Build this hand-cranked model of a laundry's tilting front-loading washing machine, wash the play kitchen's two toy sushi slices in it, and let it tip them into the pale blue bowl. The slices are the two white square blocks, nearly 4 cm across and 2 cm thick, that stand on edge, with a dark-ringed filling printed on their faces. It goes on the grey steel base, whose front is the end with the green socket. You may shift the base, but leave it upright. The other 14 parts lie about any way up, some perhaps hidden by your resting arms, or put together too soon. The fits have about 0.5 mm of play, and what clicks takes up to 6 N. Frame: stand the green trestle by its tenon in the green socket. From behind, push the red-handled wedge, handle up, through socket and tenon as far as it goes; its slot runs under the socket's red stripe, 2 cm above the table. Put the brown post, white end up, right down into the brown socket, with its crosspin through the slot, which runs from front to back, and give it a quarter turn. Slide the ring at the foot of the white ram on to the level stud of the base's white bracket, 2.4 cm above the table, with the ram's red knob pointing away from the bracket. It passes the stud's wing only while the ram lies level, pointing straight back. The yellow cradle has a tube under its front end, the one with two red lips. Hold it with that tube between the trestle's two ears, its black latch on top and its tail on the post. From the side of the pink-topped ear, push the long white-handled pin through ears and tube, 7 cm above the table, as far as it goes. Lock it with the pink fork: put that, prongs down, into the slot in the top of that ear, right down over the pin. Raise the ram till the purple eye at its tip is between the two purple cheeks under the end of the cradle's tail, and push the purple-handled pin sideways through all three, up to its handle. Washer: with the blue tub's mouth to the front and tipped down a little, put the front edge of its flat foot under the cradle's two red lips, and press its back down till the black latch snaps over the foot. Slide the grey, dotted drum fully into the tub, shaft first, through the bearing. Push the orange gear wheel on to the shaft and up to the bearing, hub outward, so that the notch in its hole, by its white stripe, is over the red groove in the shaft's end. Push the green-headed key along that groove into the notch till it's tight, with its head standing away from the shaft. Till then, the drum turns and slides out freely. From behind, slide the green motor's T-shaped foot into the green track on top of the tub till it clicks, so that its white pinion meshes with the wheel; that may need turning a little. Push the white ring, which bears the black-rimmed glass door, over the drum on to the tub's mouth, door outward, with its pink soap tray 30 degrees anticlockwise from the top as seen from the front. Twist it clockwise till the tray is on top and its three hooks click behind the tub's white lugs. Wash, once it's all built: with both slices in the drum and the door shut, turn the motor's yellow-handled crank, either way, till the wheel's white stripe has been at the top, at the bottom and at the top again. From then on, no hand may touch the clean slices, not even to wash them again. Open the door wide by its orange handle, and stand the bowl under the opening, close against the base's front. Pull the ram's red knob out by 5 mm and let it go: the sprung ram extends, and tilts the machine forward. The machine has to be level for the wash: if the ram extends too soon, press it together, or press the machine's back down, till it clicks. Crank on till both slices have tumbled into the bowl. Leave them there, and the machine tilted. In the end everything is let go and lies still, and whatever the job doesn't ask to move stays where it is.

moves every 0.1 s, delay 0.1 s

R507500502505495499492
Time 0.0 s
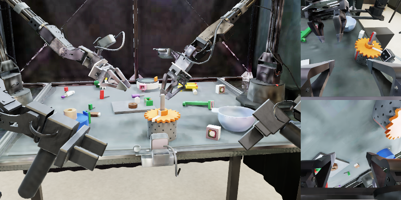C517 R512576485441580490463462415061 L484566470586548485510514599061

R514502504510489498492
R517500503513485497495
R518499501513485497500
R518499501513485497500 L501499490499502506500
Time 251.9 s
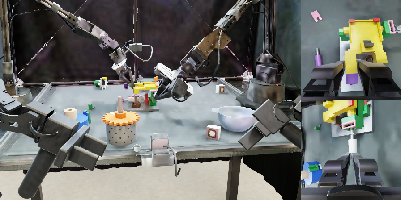C517 R505579490439575526578562507000 L484580524553584504490501600016

R502501508
R502500508
R502500508
R501500510
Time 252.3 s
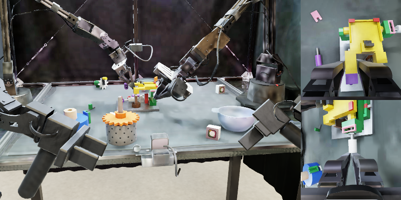C517 R505579492439575526578562507000 L484580524553584504490501600016

R501500512
R501501514
R500501515
R500501515
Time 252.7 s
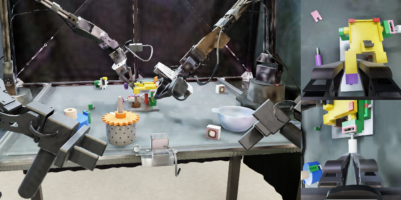C517 R505579492438575524578562508000 L484580524553584504490501599016

R501501515
R501501514502503499500
R501501514502503499500
R500501514502503499500
R500501514502503499500
R500501513502503499500
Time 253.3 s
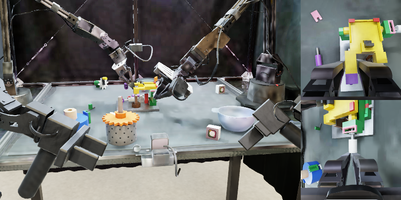C517 R504579492438575524578562509000 L484580525553584505490501599016

R501501514501503499500
R501501513501503500500
R500501513501503500500
R501501513501503499500
R501501513501503499500
R500500513502503499500
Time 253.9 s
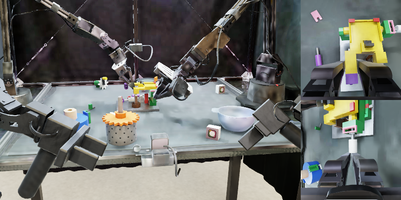C517 R504579492438575524578562509000 L484580525553584505490501599016

R500500513501503500500
R501501513501503499500
R500500513501503499500
R501501513501503499500 L500501500499500500490
